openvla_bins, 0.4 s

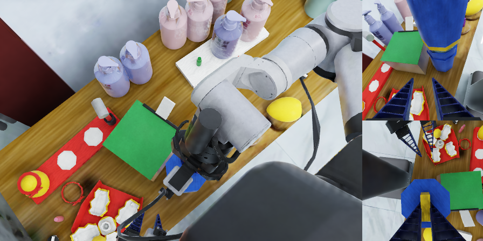R 15 108 831, -24 49 84, -78 -61 13, 16. L -74 229 906, 16 -67 73, 90 40 18, 36. Camera 1135, 0 -20 -98

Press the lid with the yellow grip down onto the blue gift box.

128 129 133 128 128 128 0 128 128 128 128 128 128 90
